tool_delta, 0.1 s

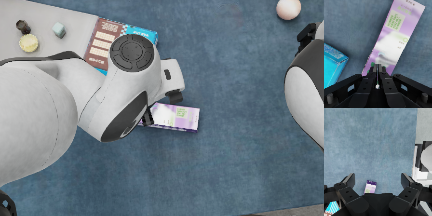R 250 588 199, 3 100 -3, 14 -3 -99, 85. L -45 836 225, 0 100 0, 27 0 -96, 2. Camera 897, 0 97 26, 100 0 0

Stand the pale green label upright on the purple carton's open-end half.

L500501500500500500530
